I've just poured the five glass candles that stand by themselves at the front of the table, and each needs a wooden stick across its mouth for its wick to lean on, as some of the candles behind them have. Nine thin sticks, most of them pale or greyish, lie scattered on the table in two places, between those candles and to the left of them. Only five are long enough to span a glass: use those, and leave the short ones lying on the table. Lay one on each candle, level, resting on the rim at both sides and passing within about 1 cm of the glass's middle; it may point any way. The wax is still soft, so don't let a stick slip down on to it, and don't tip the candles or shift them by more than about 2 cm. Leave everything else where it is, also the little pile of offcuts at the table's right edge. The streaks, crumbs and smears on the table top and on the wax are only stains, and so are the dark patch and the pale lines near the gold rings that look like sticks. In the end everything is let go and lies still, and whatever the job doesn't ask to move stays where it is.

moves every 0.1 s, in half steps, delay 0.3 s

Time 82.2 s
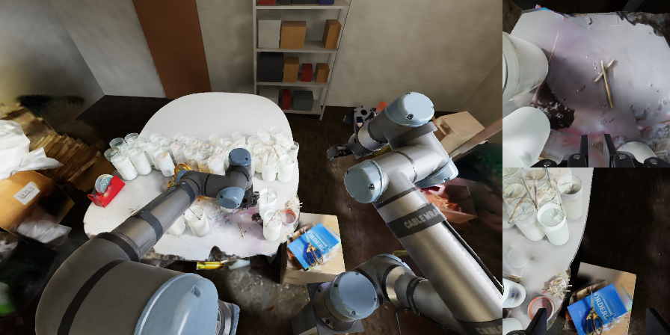C547 R578631381496589545600500510088 L487701371500600501401500484018

L478570474500482500500
L489536485500490500500
L495518491
L497508497
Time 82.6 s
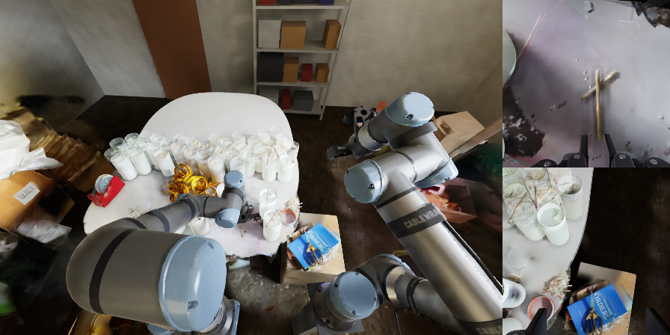C547 R578631381496589545600500510088 L481723367500600500406500467018

L498504499
L500502500
hold
hold
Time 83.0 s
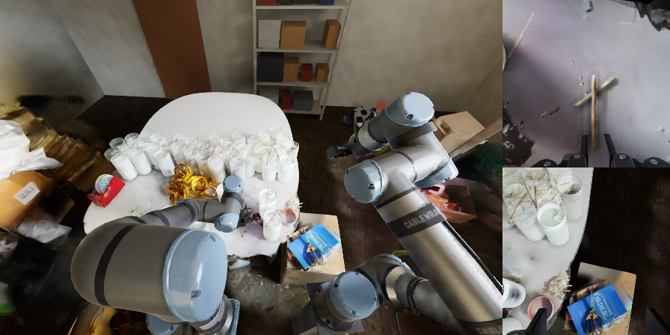C547 R578631381496589545600500510088 L480726365500600500407500464018

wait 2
L503504497
L505508493
L506512492
L505514489
L505516489
L505514489
L505514489
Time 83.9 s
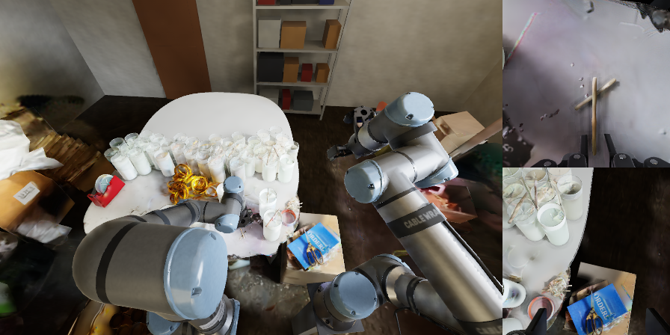C547 R578631381496589545600500510088 L481727365500600500407500464018

L504512491
L504512491
L503510493
L503510493
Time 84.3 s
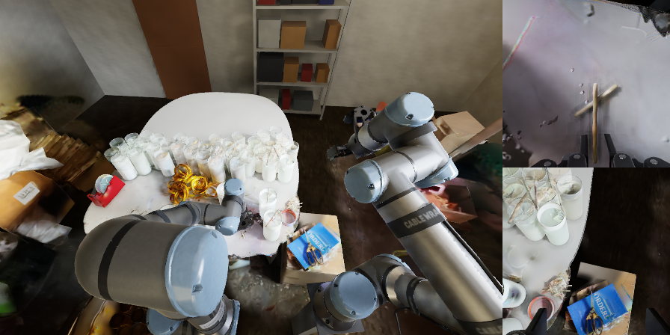C547 R578631381496589545600500510088 L481729363500600500407500464018

L502508494
L502508494
L502508496
L502508496
